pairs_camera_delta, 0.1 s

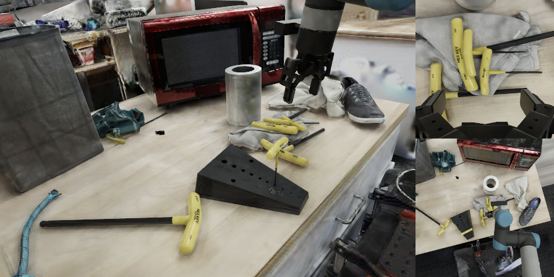R 222 -101 672, -5 83 55, 82 -29 50, 85. Camera 369, -8 -87 -48

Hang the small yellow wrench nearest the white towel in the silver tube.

position x=-5 y=+18 z=+11 rotation rx=+0.2 ry=-2.4 rz=-1.1
